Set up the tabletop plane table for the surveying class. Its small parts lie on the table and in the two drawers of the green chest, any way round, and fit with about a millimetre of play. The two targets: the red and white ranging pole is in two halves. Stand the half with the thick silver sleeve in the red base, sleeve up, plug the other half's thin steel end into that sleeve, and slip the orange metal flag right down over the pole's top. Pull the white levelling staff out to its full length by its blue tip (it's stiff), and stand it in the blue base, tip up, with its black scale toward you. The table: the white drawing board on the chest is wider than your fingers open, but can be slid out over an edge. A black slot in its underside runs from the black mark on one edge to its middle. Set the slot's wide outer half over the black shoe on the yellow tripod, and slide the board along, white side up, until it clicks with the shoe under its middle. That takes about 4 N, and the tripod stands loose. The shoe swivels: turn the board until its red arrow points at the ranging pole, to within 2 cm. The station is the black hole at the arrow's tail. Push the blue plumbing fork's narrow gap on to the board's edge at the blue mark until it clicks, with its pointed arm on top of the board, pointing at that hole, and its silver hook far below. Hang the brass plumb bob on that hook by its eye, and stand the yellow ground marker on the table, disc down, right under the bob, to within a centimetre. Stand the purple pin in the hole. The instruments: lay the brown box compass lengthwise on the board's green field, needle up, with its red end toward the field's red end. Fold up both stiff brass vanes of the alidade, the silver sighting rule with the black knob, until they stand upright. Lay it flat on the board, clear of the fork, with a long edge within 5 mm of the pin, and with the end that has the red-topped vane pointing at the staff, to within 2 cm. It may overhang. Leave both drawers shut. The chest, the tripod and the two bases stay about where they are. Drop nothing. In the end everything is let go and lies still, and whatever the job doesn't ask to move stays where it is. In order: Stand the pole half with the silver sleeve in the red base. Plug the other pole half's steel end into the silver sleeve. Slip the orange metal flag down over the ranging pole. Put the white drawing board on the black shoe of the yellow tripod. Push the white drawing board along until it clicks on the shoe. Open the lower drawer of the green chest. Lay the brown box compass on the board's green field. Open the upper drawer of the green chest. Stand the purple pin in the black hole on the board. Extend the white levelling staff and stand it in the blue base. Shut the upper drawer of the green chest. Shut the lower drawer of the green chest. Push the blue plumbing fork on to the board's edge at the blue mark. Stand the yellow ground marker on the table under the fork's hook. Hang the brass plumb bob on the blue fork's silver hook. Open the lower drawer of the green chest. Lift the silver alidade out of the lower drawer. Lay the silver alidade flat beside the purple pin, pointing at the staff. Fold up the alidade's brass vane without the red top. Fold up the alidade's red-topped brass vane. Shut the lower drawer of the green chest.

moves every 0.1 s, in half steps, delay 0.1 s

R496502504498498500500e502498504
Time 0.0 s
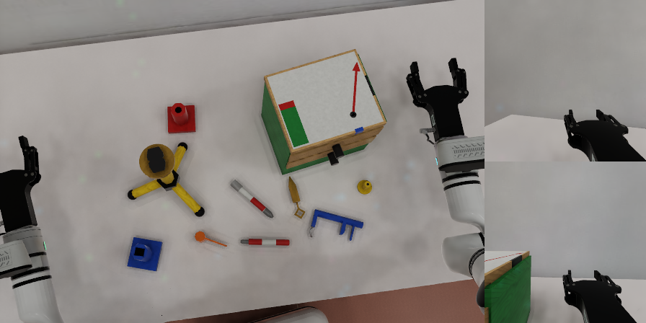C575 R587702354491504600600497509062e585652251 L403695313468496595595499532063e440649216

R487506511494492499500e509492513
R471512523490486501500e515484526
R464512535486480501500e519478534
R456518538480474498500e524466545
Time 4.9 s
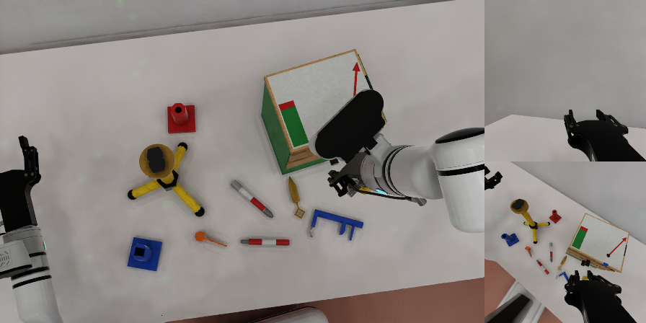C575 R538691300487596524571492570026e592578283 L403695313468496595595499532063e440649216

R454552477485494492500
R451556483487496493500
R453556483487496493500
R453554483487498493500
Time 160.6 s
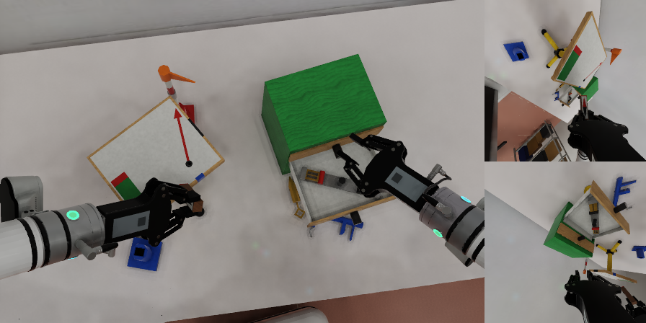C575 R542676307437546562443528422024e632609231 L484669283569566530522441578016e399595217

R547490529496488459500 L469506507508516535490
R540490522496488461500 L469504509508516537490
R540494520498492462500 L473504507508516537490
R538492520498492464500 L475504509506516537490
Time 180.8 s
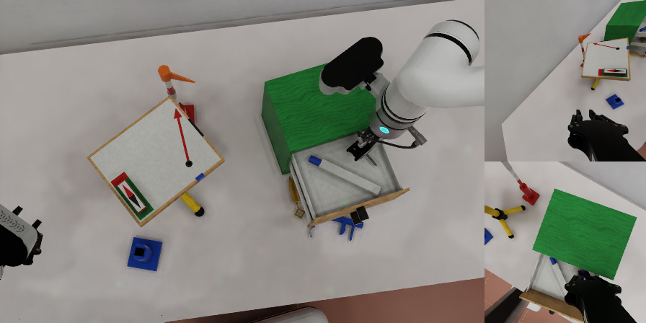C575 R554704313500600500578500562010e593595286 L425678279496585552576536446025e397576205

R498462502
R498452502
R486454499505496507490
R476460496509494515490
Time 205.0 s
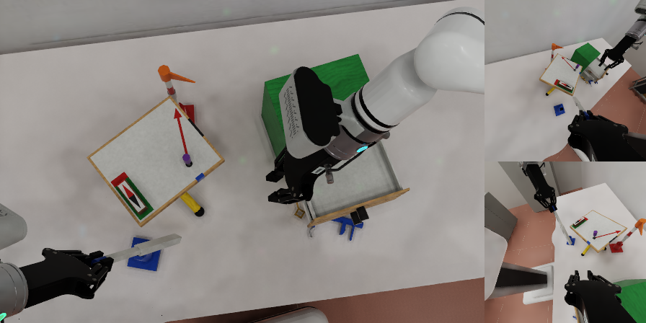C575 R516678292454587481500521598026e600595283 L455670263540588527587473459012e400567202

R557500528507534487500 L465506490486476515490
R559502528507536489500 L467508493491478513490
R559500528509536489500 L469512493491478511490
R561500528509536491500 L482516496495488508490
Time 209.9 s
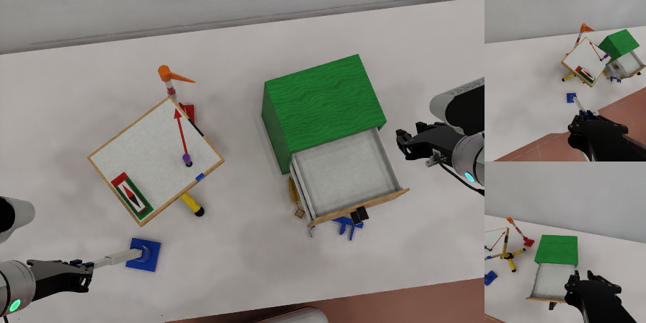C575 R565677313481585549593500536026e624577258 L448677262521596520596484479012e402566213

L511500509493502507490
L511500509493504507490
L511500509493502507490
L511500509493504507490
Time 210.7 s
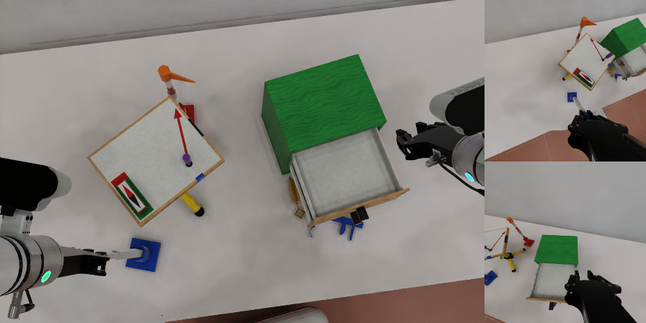C575 R565677313481585549593500536026e624577258 L452677266512599512598491480012e406568226

L511502509493502507490
L511502509493502505490
L509502507495504506490
L506500503
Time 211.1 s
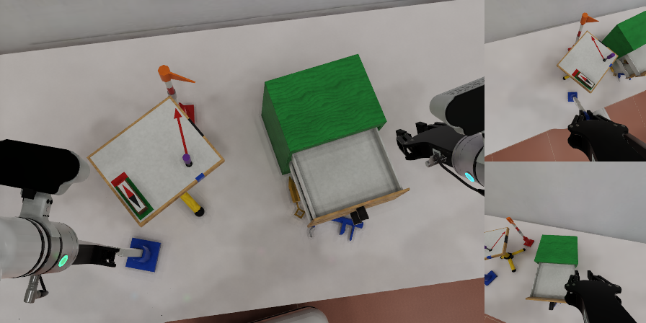C575 R565677313481585549593500536026e624577258 L454677268508599508598494480012e409569232

hold
hold
hold
L506502505498500502490
L509504507495500506490
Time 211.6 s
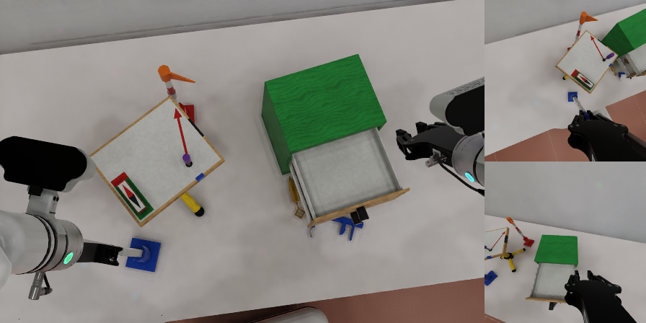C575 R565677313481585549593500536026e624577258 L454677268507600507598495480012e411570235

L511504509493502505490
L511504509493502505490
L511506507493500507490
L510504503
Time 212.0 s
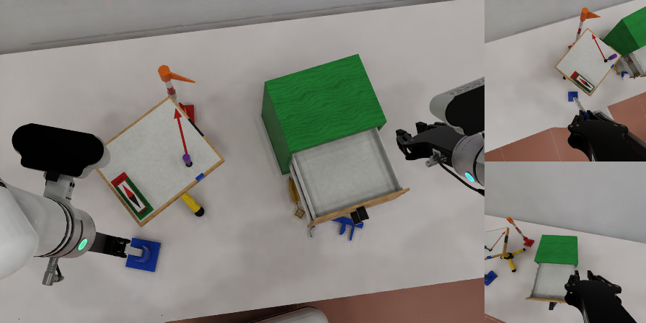C575 R565677313481585549593500536026e624577258 L456678270502600502598498480012e414572239

L506504503e503516510
L504508502e499520508
L502512500
L502508500
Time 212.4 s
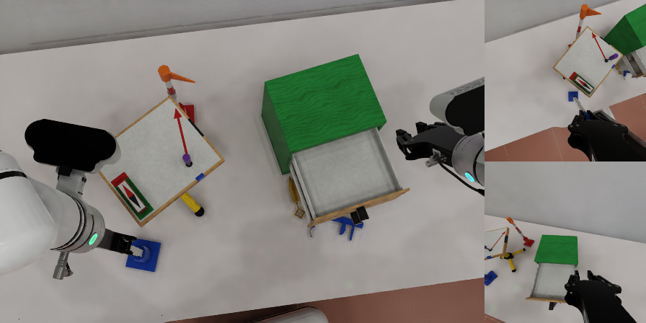C575 R565677313481585549593500536026e624577258 L457680270501600501598499480012e415574242

L502504500
hold
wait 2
L502502500500500500514
L502500500500500500511
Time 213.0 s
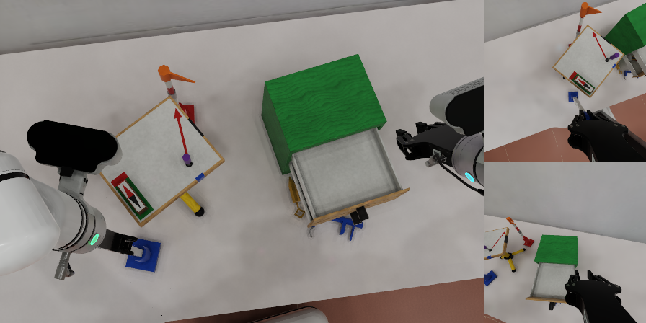C575 R565677313481585549593500536026e624577258 L457680270501600501598499480013e415574242

L500500502500500500508
hold
hold
hold
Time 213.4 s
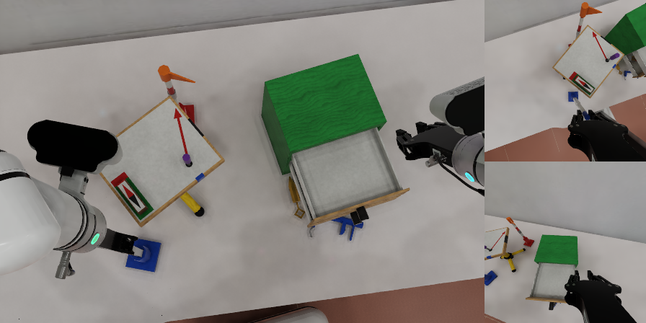C575 R565677313481585549593500536026e624576257 L457680271501600502598499480022e416574242

R499506486497500510500 L500488500
R497512470492500517500 L500476500
R507512450485502525500 L500462502
R511510437483502530500 L498456500
R517510431481504530500 L492462501502508498500
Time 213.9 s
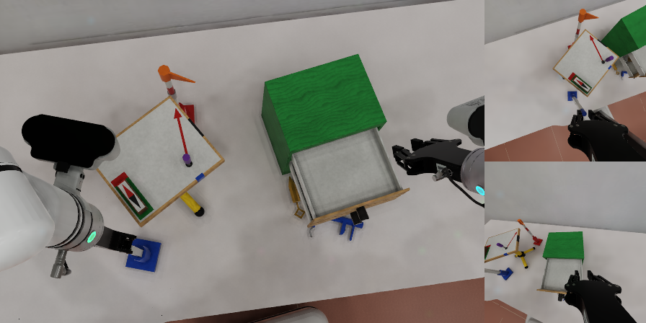C575 R564679303465584542591520536026e626572251 L457674271502600501598499480022e415571240

R515510429479504530500 L486472503504514496500
R508500463490504519500 L486486501504506498500
R491502475494500517500 L482496502507512495500
R485524446483502524500 L475500505511524491500
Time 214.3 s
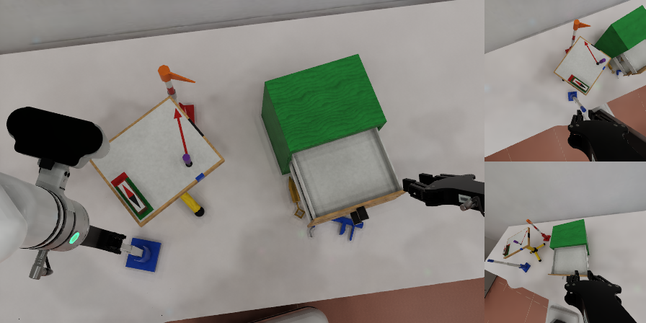C575 R565682292452581533587538531026e626568248 L456670271505600505595497469022e412569235

R490522459486500519500 L474502503509514493500
R475526469495498512500 L476504504509512495500
R467542468497498508500 L477502506511520495500
R468554455489504509500 L474504503510518497500
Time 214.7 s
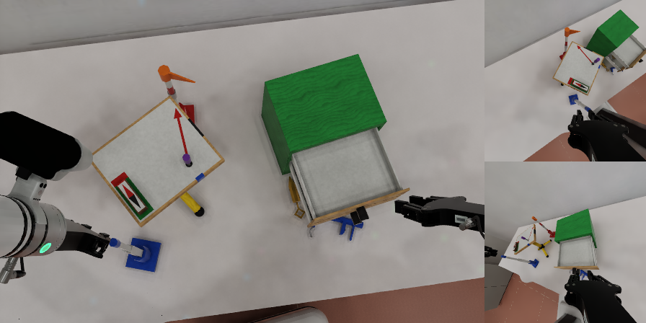C575 R562688284445579528583548530026e628576248 L451670272511599511589495454022e407569228

R465556466493502505500 L472504503512516497500
R462560476 L471504505514520499500
R460558474496504502500 L469504505512518501500
R469544489494504501500 L467506505516520504500
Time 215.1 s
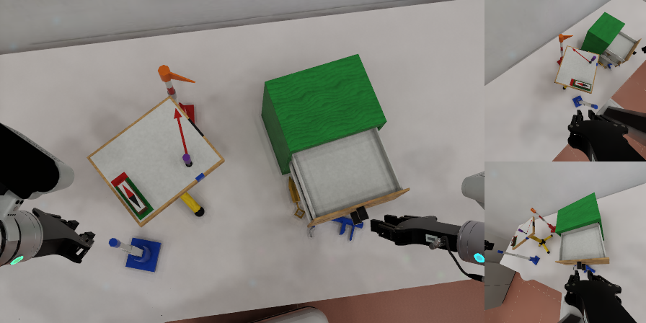C575 R555700280444578527582548530026e632591246 L446671274514597518581499441022e403569220

R472528503496504504500 L461510506520526504500
R479510526 L457510506521526508500
R483502532 L457512508521522512500
R486500541 L461512506520524516500
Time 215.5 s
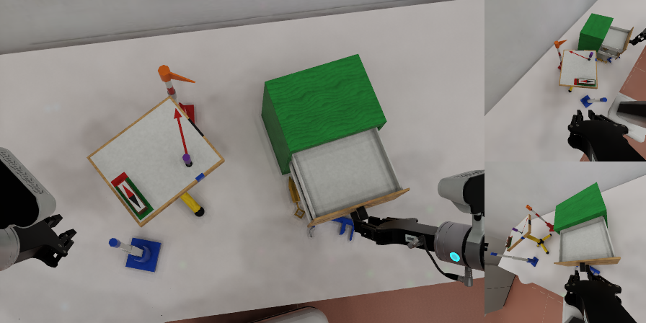C575 R551703283444578526582550527026e632599247 L439673276514594530567514427022e401569213

R481496546 L461512506520524518500
R476494556 L463512508520522522500
R473494564 L463512508520520524500
R473492570 L469512509519522526500
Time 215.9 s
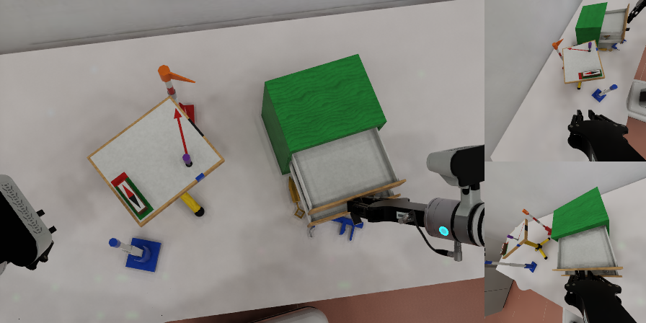C575 R548704293444579526583550526026e627598257 L431675278505590543552534421022e400569208

R473492568 L469514505517520526500
R479490548 L484510500509514515500
R478490540 L490508499505508511500
R482496536 L490504503505506511500
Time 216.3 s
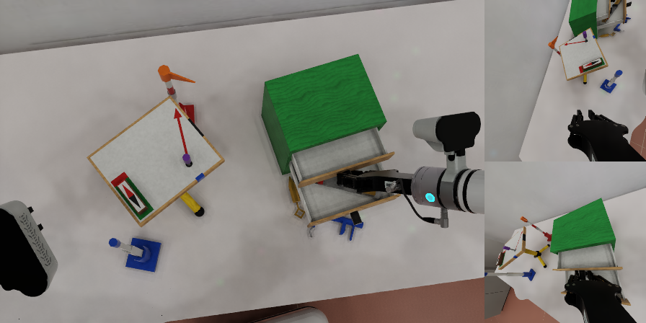C575 R545704302444579526582550526026e620594268 L426677279498586550538547421022e398573207

R482494540 L492506501503506508500
R483492530 L494504501503504506500
R485494525
R488496519
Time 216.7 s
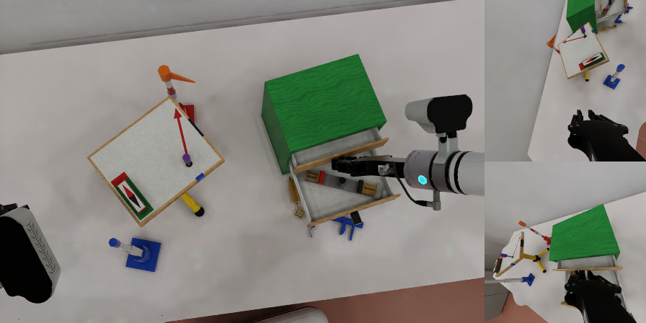C575 R543703308444578526582550527026e615593273 L425678279495585552533551420022e398575206

R490496519
R490496517
R490496515
R491496513
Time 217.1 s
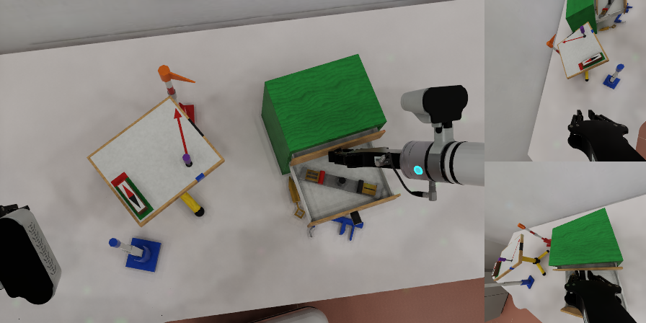C575 R542703312444578527582550527026e611592275 L425678279495585552533551420022e398575206

R491496513
R493496509
R493496505
R496496504
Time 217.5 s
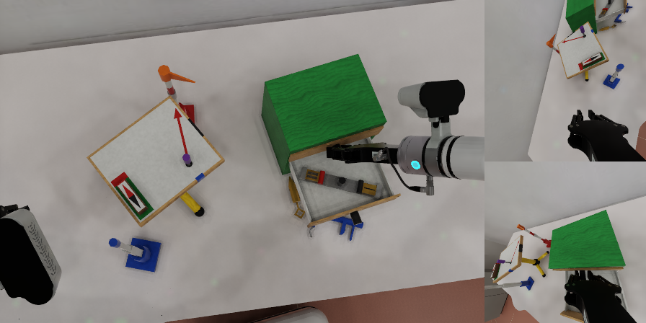C575 R542703313444578526582550527026e610591276 L425678279495585552533551420022e398575206

R496496504
R496496504
R496496504
R496496504
R496496504
R501494494
R504492482
R513492469
R527498456
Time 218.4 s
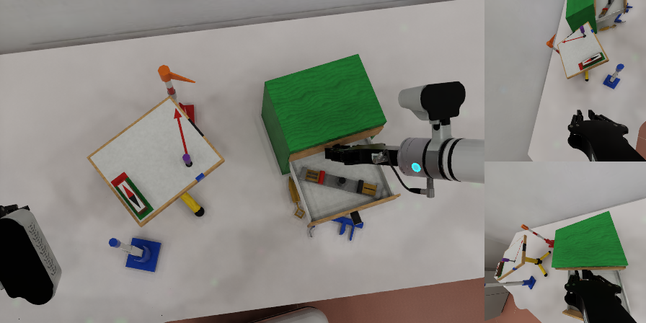C575 R541702310443577527581550529026e614592273 L425678279495585552533551420022e398575206

R534498445500502496500
R541500436503504494500
R540508446496506496500
R547518438497508492500
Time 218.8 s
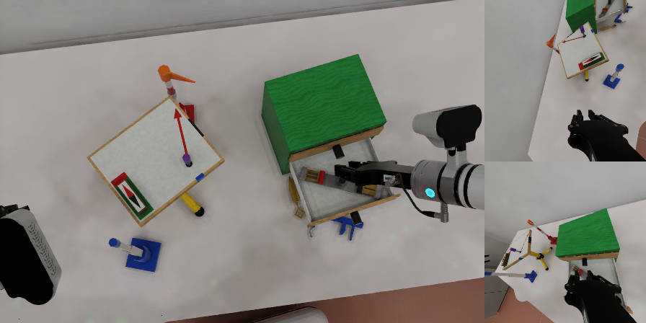C575 R547701300444578529583548529026e625597258 L425678279495585552533551420022e398575206

R536506441507504491500e559562371
R545522414503508490500
R539538414505508488500
R520538424509508489500e502574365
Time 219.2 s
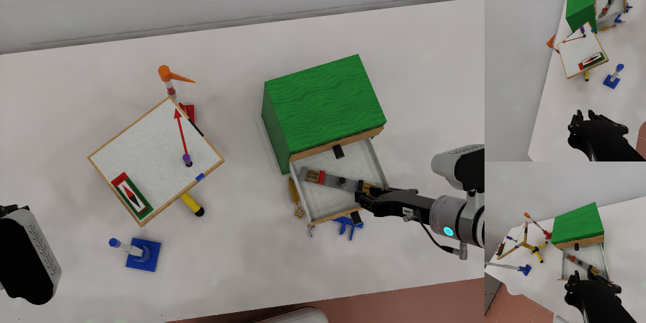C575 R554702290451579537586539532026e632608236 L425678279495585552533551420022e398575206

R513540429509508489500
R497548451511506489500
R484560464511508489500
R482544478509506495500
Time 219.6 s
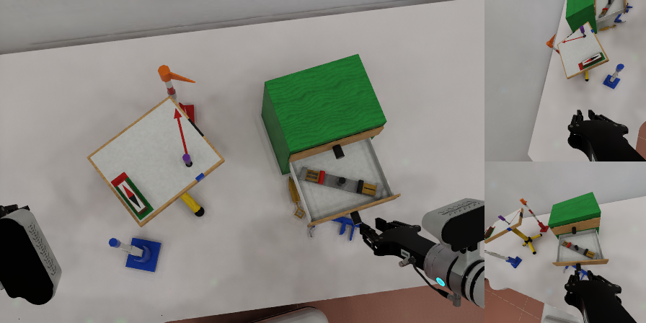C575 R555712280460579547591527532026e629621215 L425678279495585552533551420022e398575206

R482522500
R484508522
R483502530
R487500533
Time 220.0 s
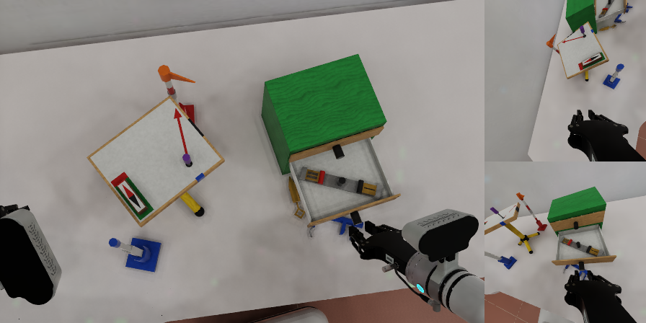C575 R552715283461579548591527531026e624630212 L425678279495585552533551420022e398575206

R486500539
R483500545
R481498552
R478496560
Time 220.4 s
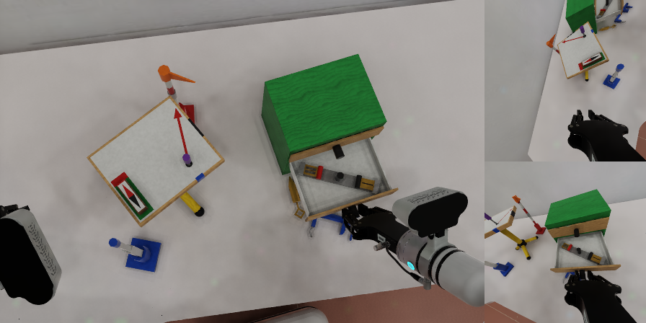C575 R549715292461579548591527530026e623633222 L425678279495585552533551420022e398575206

R478496562
R478496560
R484498537
R487498531
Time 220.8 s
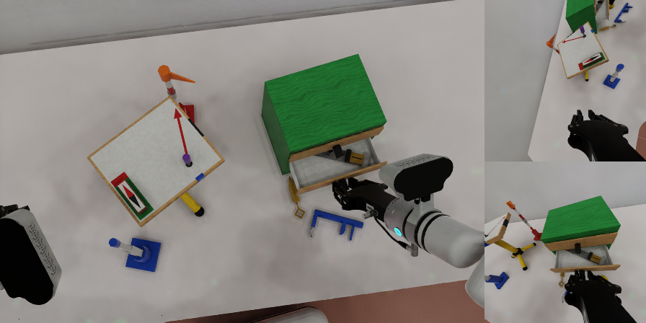C575 R546715303461578548591526531026e621635233 L425678279495585552533551420022e398575206

R487500531
R486496535
R489498525
R492498519
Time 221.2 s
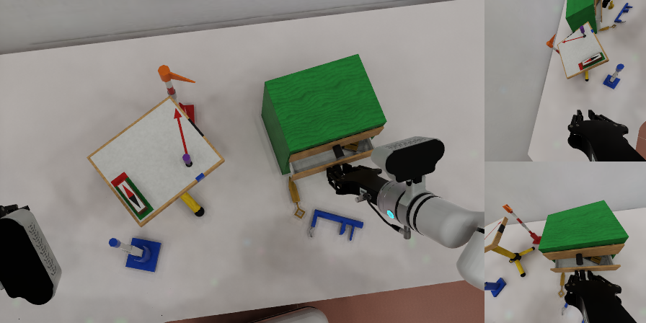C575 R544715309461579548591526531026e619636239 L425678279495585552533551420022e398575206

R492498515
R492498515
R492498515
R495498512
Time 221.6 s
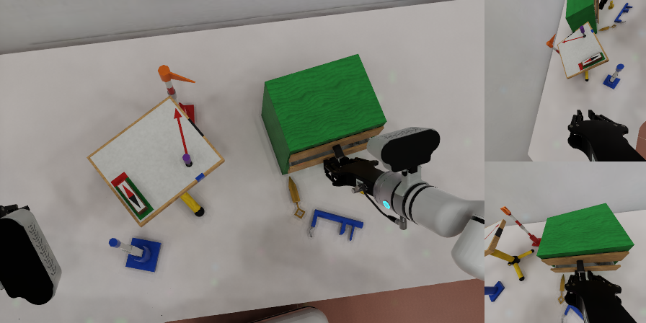C575 R543715312461579548591527531026e618636242 L425678279495585552533551420022e398575206

R495498510
R495500512
R497500508
R498498504
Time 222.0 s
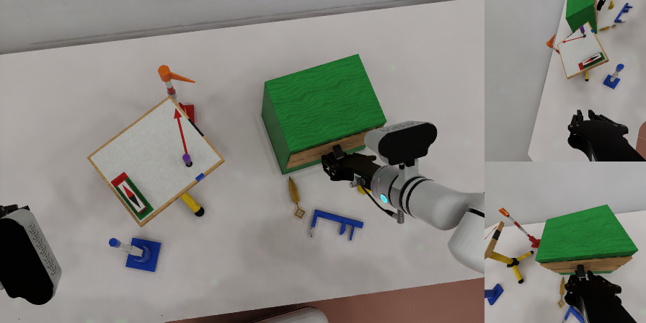C575 R542715313461579548591527530026e618636244 L425678279495585552533551420022e398575206

R498496504
R498496504
R498496504
R498496504
R498496504
R498496504
R501494494
R506492483
R511492467
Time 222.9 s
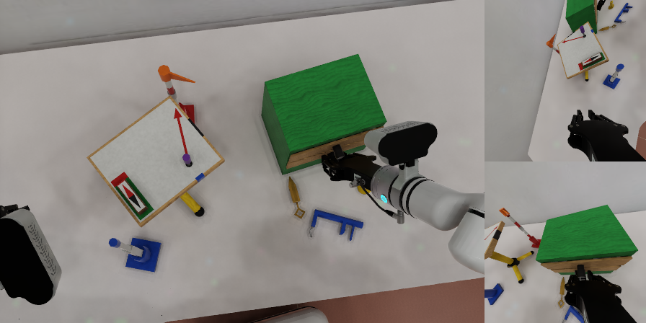C575 R542714312461578548591527531026e618635242 L425678279495585552533551420022e398575206

R516492457
R514498459499494492500
R510504465497488486500
R501506474496480479500
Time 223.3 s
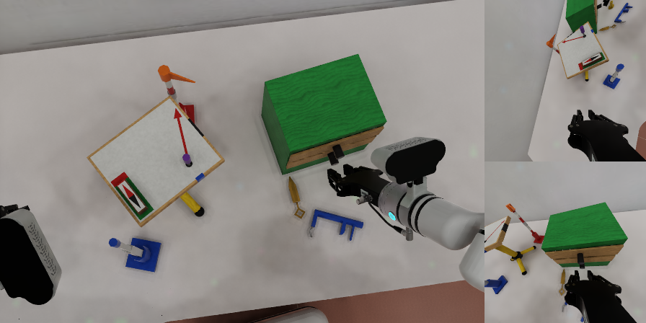C575 R545714305463581546591523534026e620634240 L425678279495585552533551420022e398575206

R496508481497474474500
R493508485495472473500
R494508483495472475500
R495506485494472477500
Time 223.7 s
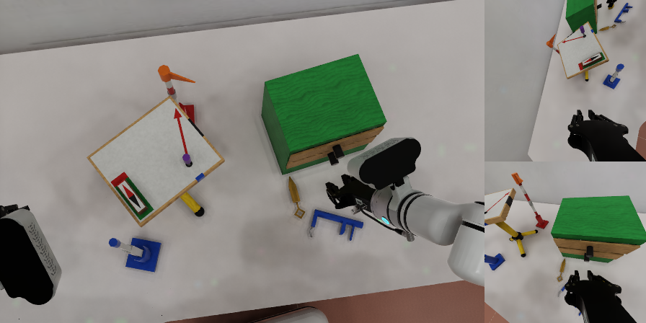C575 R543716301470588537586508551026e618631251 L425678279495585552533551420022e398575206

R497510486494472477500
R497508488494470477500
R498508484492470477500e465468567
R497508486490470479500e461468564
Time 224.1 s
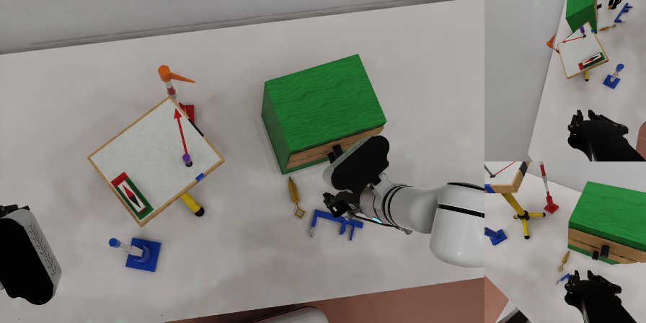C575 R543718297478594526574499567026e612627263 L425678279495585552533551420022e398575206

R497506490492468479500
R497508488492470481500
R494510483490470481500
R496510483488470483500
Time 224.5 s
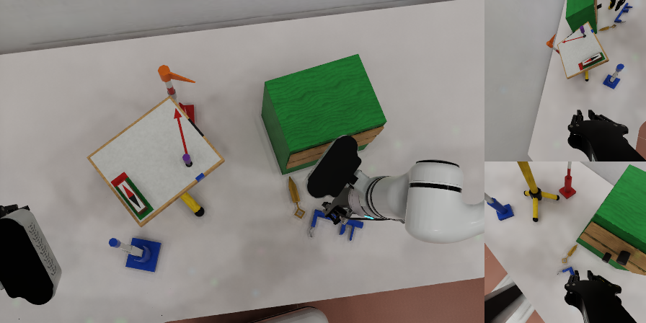C575 R542720294487598516556494583026e604622273 L425678279495585552533551420022e398575206

R494508483488470485500
R497504488493484491500
R497504488493484491500
R502508484489478489500e466488523
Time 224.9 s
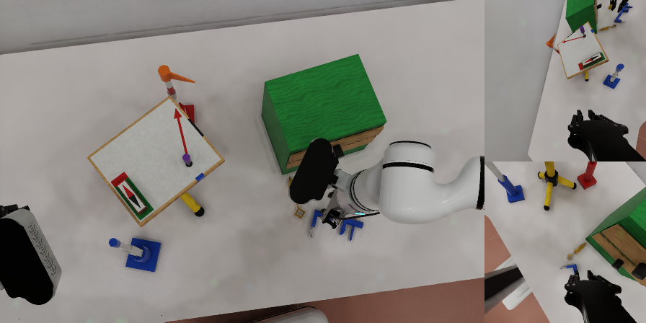C575 R542721292493599507541496591026e597620278 L425678279495585552533551420022e398575206

R497506488491480491500
R495504491493482493500
R497506488491482491500
R501504490495490493500
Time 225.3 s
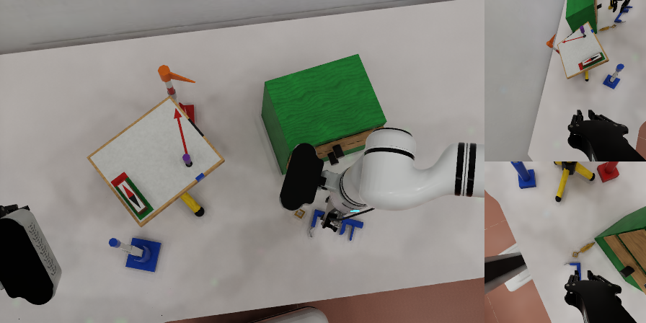C575 R541723290498600501527500596026e592619281 L425678279495585552533551420022e398575206

R501502494
R504502496
R504500496
R504500496
R504500496
hold
